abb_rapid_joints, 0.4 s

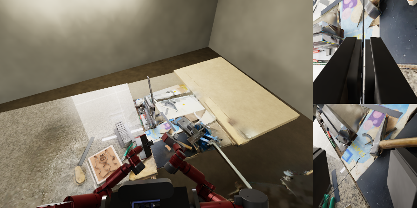R joints 134 -113 42 86 -16 -94 -94, 501 -141 240, 77 10 -63, -35 -76 -55, 42. L joints -108 -117 148 -85 22 74 24, 512 4 177, 64 -40 -66, -77 -24 -60, 2. Camera -94 -40 1230, 68 -2 -73, -7 -100 -4
T_ROB_R: MoveAbsJ [134.5,-112.7,42.4,86.0,-16.2,-94.4,-93.9], vmax, fine, tool0;
T_ROB_R: g_MoveTo 41.9;
T_ROB_L: MoveAbsJ [-107.7,-117.1,148.0,-85.1,21.6,74.1,24.2], vmax, fine, tool0;
T_ROB_L: g_MoveTo 2.0;

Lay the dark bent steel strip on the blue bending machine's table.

T_ROB_R: MoveAbsJ [143.6,-114.5,34.2,75.0,-5.0,-97.2,-71.6], vmax, fine, tool0;
T_ROB_R: g_MoveTo 40.5;
T_ROB_L: g_MoveTo 0.0;
